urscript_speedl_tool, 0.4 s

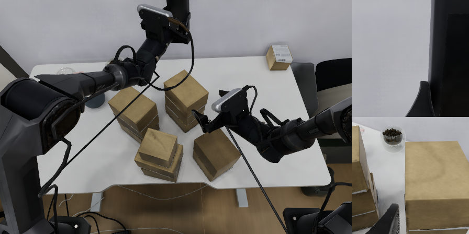R 82 540 339, -57 37 73, 79 0 62, 99. L -8 397 548, 46 -8 88, 89 0 -46, 62. Camera 770, -2 88 48, 100 3 0

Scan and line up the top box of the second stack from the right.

speedl(in_tool([-0.039, -0.002, 0.126, 0.00, 0.00, 0.00]), a=5) # right
rq_move(0) # right
speedl(in_tool([0.000, 0.000, 0.000, 0.00, 0.00, 0.00]), a=5) # left
rq_move(141) # left
